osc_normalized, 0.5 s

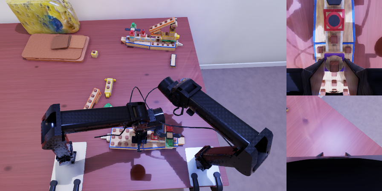R 231 -218 156, 36 -35 -87, -69 -72 0, 49. L 95 -17 97, 0 0 -100, -100 2 0, 30. Camera -110 -43 851, 47 2 -88, 4 -100 0

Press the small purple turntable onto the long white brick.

[0.000, 0.000, 0.000, 0.000, 0.000, 0.000, -0.12, 0.000, -0.002, -0.050, 0.000, 0.000, 0.000, 1.00]
